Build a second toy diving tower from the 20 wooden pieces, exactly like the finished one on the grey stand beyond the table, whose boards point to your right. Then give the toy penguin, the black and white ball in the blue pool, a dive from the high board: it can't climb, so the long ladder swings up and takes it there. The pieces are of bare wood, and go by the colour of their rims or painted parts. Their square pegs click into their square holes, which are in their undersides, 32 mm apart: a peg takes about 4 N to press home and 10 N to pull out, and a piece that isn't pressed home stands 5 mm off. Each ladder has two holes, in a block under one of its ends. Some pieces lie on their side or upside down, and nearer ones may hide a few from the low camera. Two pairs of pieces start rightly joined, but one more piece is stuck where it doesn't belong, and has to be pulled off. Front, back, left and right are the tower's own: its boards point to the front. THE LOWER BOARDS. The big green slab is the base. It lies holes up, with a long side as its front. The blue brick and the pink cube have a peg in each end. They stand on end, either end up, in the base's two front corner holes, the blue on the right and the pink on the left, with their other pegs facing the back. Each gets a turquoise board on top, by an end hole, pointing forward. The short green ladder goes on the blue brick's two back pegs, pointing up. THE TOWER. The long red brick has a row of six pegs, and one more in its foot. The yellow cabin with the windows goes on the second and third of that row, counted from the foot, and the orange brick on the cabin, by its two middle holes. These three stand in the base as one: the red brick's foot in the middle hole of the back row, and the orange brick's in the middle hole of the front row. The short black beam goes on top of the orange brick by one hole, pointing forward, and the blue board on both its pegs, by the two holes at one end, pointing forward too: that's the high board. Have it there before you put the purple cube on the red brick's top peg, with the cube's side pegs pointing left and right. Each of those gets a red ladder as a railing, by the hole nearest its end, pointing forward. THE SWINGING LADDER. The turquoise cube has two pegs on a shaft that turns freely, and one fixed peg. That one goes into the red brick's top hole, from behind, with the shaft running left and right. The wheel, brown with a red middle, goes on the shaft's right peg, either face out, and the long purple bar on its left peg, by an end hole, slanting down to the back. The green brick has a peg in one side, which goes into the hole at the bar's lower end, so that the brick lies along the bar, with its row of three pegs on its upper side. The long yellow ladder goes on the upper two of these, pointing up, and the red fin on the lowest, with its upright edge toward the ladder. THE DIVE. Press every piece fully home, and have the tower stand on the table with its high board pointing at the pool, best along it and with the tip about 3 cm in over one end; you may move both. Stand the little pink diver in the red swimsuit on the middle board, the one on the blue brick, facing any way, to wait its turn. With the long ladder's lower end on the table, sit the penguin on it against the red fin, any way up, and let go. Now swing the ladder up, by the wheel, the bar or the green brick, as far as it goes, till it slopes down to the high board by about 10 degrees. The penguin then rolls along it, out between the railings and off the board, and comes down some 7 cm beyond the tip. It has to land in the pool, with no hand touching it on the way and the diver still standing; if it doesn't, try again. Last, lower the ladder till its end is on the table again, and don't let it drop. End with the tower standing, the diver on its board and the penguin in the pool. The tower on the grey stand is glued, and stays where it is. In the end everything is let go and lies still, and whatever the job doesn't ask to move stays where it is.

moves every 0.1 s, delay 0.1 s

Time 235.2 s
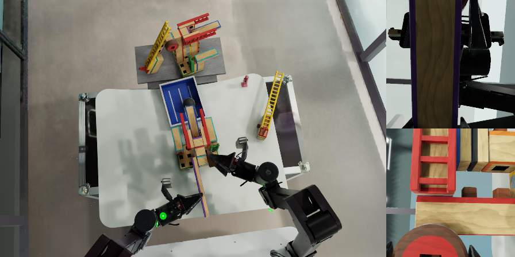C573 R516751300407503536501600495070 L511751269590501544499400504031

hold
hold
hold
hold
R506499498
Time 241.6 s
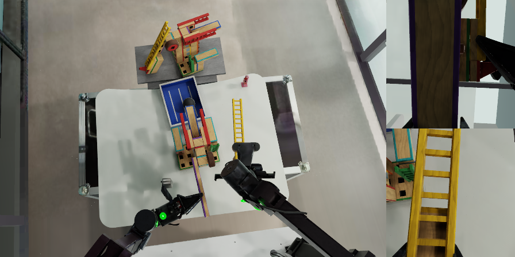C573 R535739286498586551600500504031 L511750269590501544499400504031

R476511438501487501490
R481514449501491501490
R479512462501494501490
R480506481
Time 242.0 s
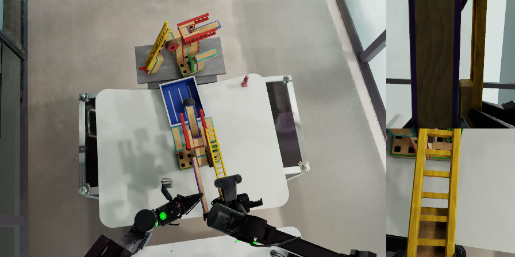C573 R526744265489586549598500521031 L511750269590501544499400504031

R482501493
R489498500
R494498501
R498498502
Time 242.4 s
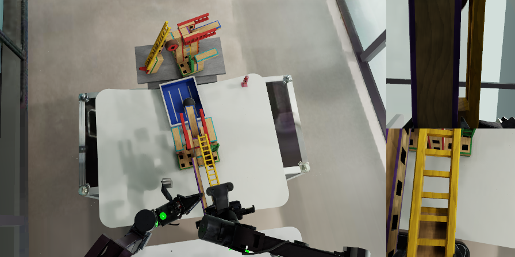C573 R522745263489586549598500522031 L511750269590501544499400504031

R498498502
R498498502
R498498502
R498498502
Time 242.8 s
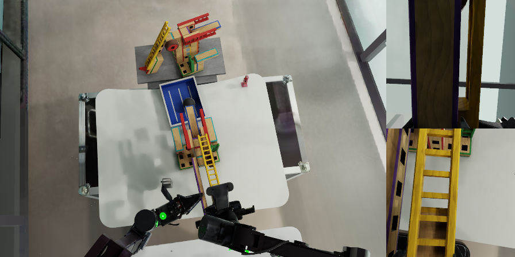C573 R522744263489586550598500521031 L511750269590501544499400504031

R498498501
hold
hold
hold
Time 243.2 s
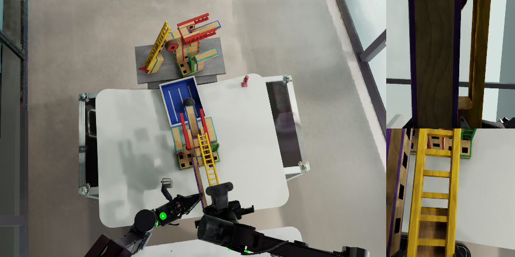C573 R522744264489586551598500521031 L511750269590501544499400504031

hold
R499500499
R498501498
R498501498
R497500499
R497500499
R497500499
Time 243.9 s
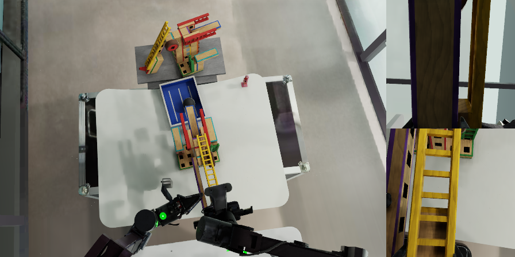C573 R521744263489586551598500521031 L511750269590501544499400504031

R498500499
R498500500
R498500499
R497500499
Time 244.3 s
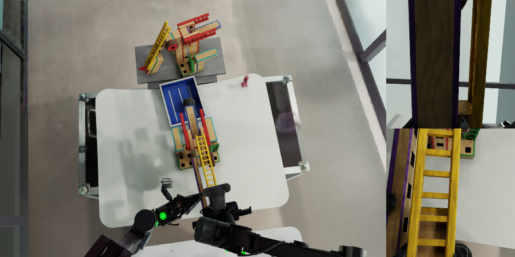C573 R520744263490585551598500521031 L511750269590501544499400504031

R496500498
R495500498
R496500498
R496499498
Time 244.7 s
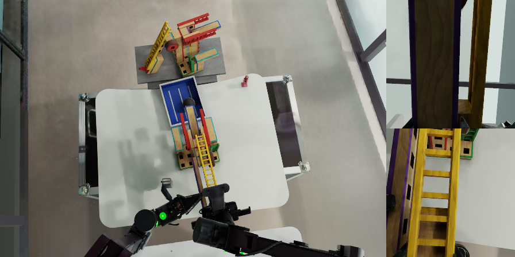C573 R520744263491585552598498520031 L511750269590501544499400504031

R496499498
R496499498
R496500498
R496500498
R496500498
R497500498
R497500498
R497500498
R497500498
R502500499
R507499500
R507498500
R508499501
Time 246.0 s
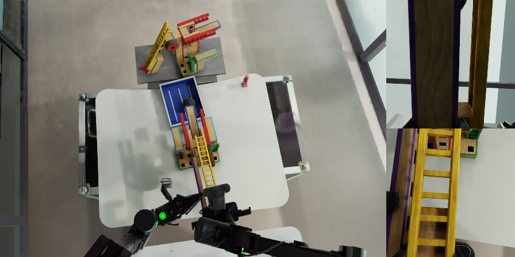C573 R519744262487586550598503520031 L511750269590501544499400504031

R507500501501500496490
R506500501501500496490
R506500501501500496490
R506500501501500496490
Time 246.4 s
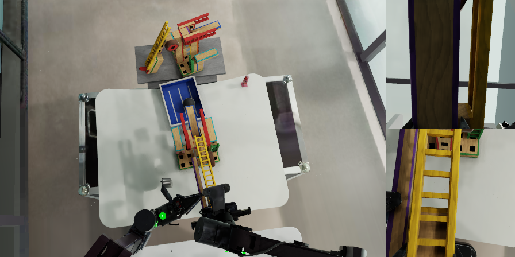C573 R519744262487586550598503520031 L511750269590501544499400504031

R506500501501500496490
R505500501501500496490
R505500500501500497490
R504500500501500497490
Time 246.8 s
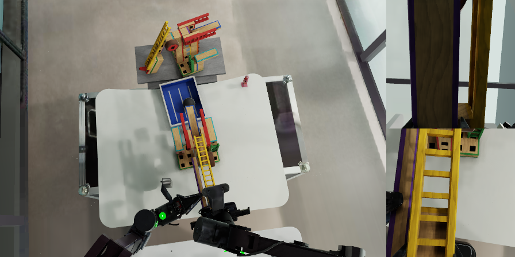C573 R518744262488586549598502520031 L511750269590501544499400504031

R503500500501500497490
R502500500
hold
R502500500
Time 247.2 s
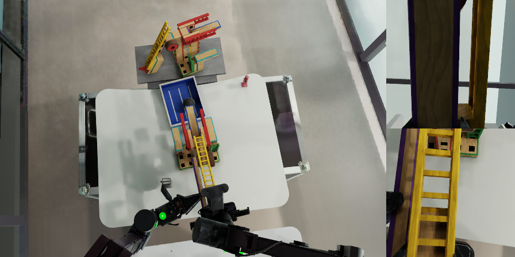C573 R518744262489586550598501520031 L511750269590501544499400504031

R502500500
R502500500
R503500500
R503500500
R502500500
R502500500
R494499498499501502490 L501499500
R486499496497502505490 L501499499500501500490
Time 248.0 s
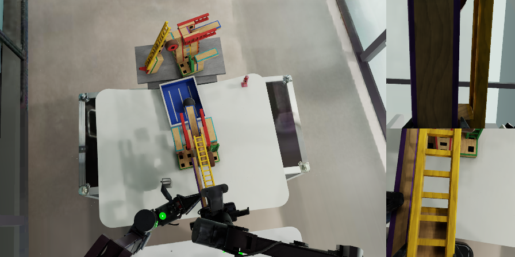C573 R518744262490586550598500520031 L511750269590501544499400504031

R480498494496501508490 L502499499
R476497493496500511490 L502499499
R480497494497499510490 L502499499
R481497494497499510490 L502499499
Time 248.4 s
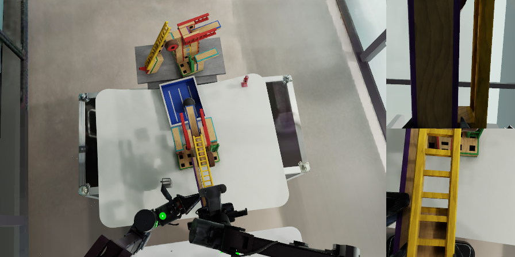C573 R517744262490586550598500519031 L511750269590501544499400503031

R489498498499499505490 L502499499
R498499501500498500490 L501500499
R503500502501499498490 L500500499
R508501503502499496490
R505501502501500497490 L501500498
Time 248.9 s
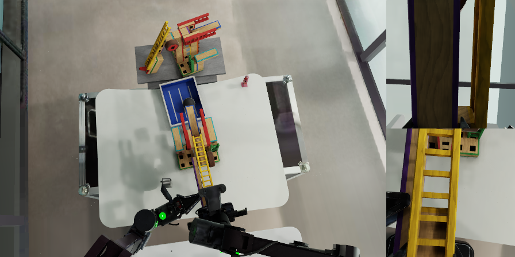C573 R517744262490586550598500520031 L511750269590501544499400503031

R503500501501500498490 L501500497
R503500501 L501500498
R503501501 L501500498
R504500501 L501499498
R503500501 L501499498
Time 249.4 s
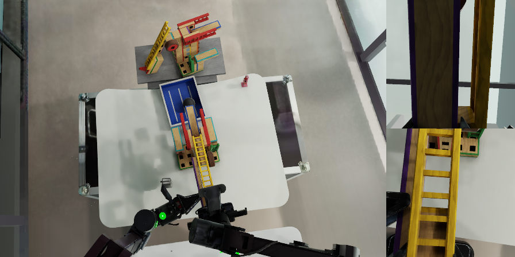C573 R517744262490586550598500520031 L511750269590501544499400504031

R503500501 L501500498
R504500501
R503500501
R503500502
R503501502
R503500501
R503500501
R503500502
R503500502
R503500501
R502500501
R502500501
R502500501
R502500502
R502500501
R502500501
R502500501
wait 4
R501500501500500500523
R501500501500500500523
R500501500499500501516
R494502496496500504500
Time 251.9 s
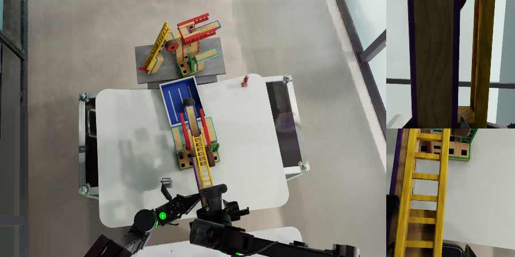C573 R519743263494585553598495520052 L511750269590501544499400504031

R493502495496500504500
R494502496497500503500
R496501498
R498495495
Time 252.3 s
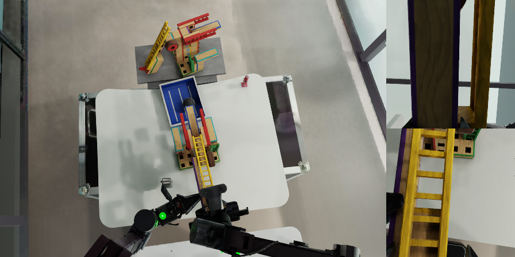C573 R518744262491586551598498520052 L511750269590501544499400504031

R499490492
R502478487496502501500
R505470485493505502500
R506466494478515507500
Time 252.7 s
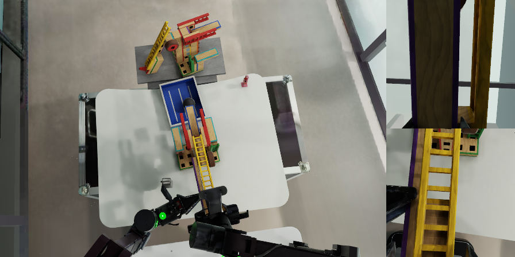C573 R517735259489587548598503518052 L511750269590501544499400504031

R506467503465524511500
R503472511458530515500
R499479509455530517500
R493490517455530518500
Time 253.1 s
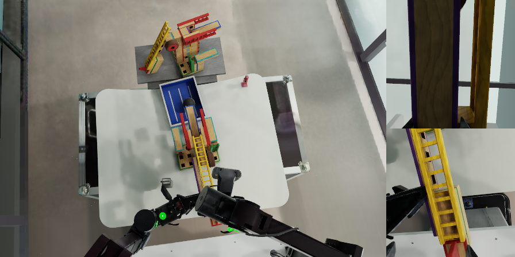C573 R517723264479597509594523476052 L511750269590501544499400504031

R490497525455531518500
R493510536455532517523
R497517542455532517523
R508525546457530517514
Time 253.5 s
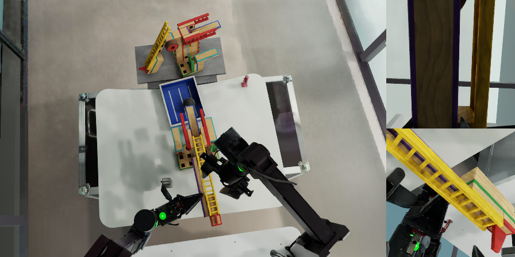C573 R516727280454585474568514428073 L511750269590501544499400504031

R516530545458529518500
R524532543462529519500
R528532542465529520500
R521526531473525517500
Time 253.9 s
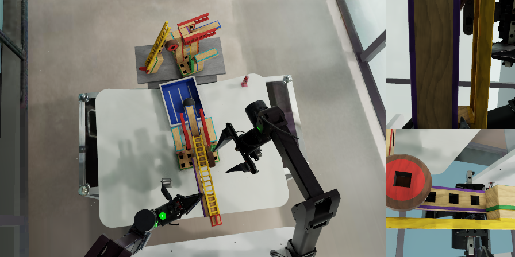C573 R527741297425555463533484407075 L511750269590501544499400504031

R513522521479521515500
R498509508489511510500
R489502501494505506500
R489497498497502504500
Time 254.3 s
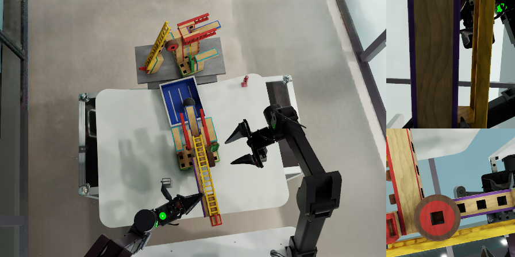C573 R530748302414541470519472406075 L511750269590501544499400504031

R494496497498501503500
R497494498498501503500
R498494499498501502500
R498494499498501502500
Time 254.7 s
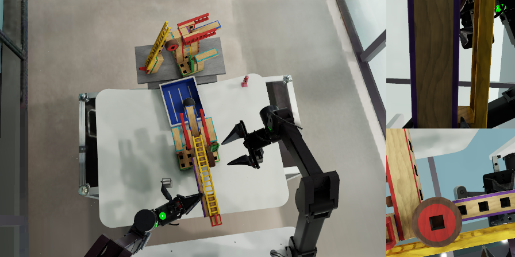C573 R528749302414541469520471406075 L511750269590501544499400504031

R498494499498501502500
R499495499
R499497499
R499498499
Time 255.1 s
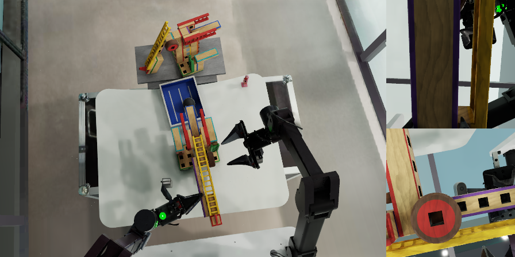C573 R528748301413539469519470407075 L511750269590501544499400504031

hold
hold
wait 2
R490504496
R480508493500500501500
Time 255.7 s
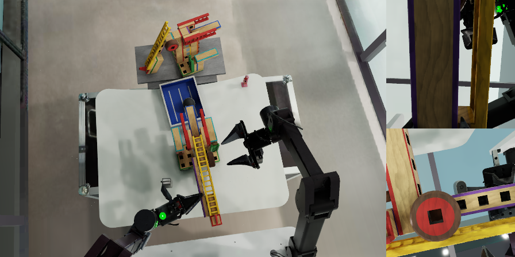C573 R527748301413539470519469407075 L511750269590501544499400504031

R474511492
R473511493
R479508496
R484506498
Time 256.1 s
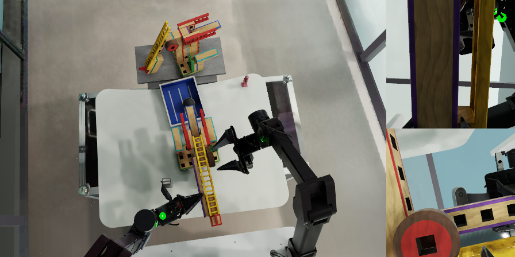C573 R518752297413539469520470407075 L511750269590501544499400504031

R492503500
R497502502
R500502502501500501460
R501502503501500501460
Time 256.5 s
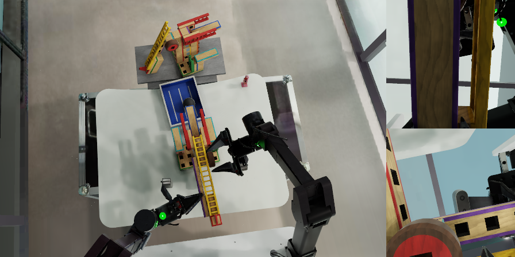C573 R516752297413538469519469407063 L511750269590501544499400504031

R501502503501500501474
R500501501500500500485
R500502500500500500485
R500502501500500500485
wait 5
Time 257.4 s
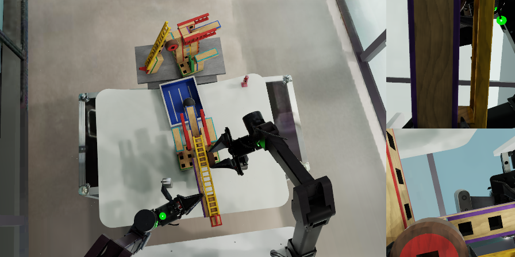C573 R516752297413538470519470407052 L511750269590501543499400504031

hold
hold
L500500500500500500514
L500500500500500500512
L500500500500500500509
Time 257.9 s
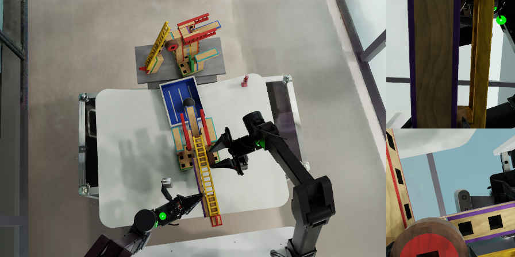C573 R516752297413538470520470407052 L511750269590501543499400503041

hold
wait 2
R500500500 L494501497
L489501494
L475501489502500502500
